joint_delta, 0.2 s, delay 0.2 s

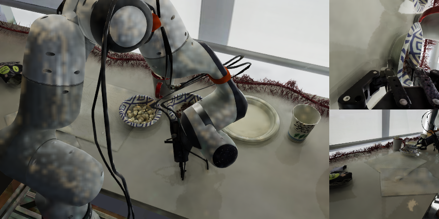R joints -4 28 -35 -140 101 113 -66, 480 -173 26, 70 47 -55, 46 30 84, 29. Camera -268 -374 912, 63 25 -73, 37 -93 0

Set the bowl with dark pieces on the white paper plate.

R507504500505501513504499
